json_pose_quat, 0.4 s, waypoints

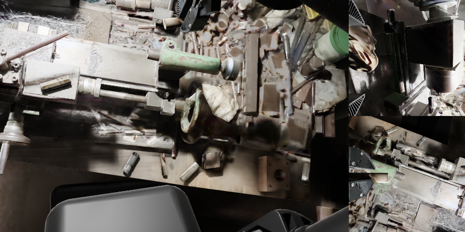R 426 -121 368, -11 7 -99, 97 21 -9, 18. L 259 436 240, 74 -32 -59, -39 -92 1, 108. Camera 160 1 858, 18 -19 -97, -4 -98 18
{"right": {"position": [0.426, -0.121, 0.368], "rotation": [0.063, -0.628, -0.776, 0.006], "gripper": 0.018}, "left": {"position": [0.259, 0.436, 0.240], "rotation": [0.095, 0.874, -0.172, 0.444], "gripper": 0.108}}

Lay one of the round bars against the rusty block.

{"right": {"position": [0.369, -0.198, 0.317], "rotation": [-0.029, -0.443, -0.891, 0.095], "gripper": 0.000}}
